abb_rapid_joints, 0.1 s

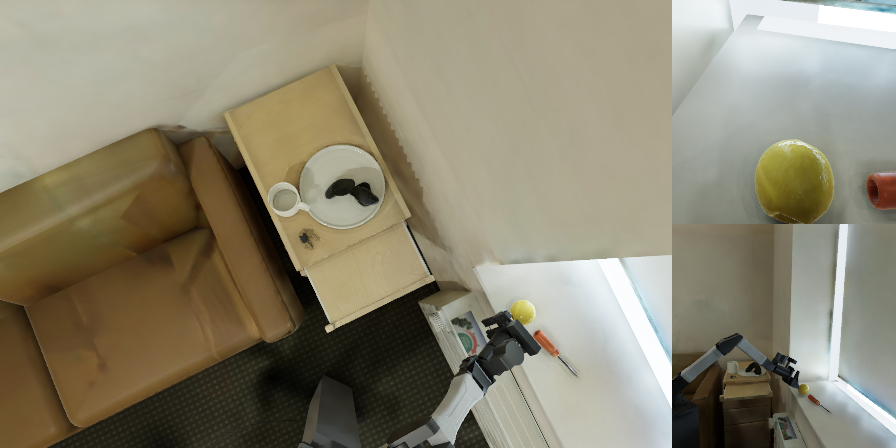R joints -28 142 100 12 -2 -1, 563 -299 104, 77 -38 -51, -44 -90 0, 74. Camera 465 198 1503, 11 5 -99, 42 -91 0
MoveAbsJ [-28.5,142.3,100.0,11.6,-2.2,-1.2], vmax, fine, tool0;
g_MoveTo 73.6;

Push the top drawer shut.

MoveAbsJ [-28.0,137.3,88.1,21.4,-9.8,-5.2], vmax, fine, tool0;
g_MoveTo 28.8;
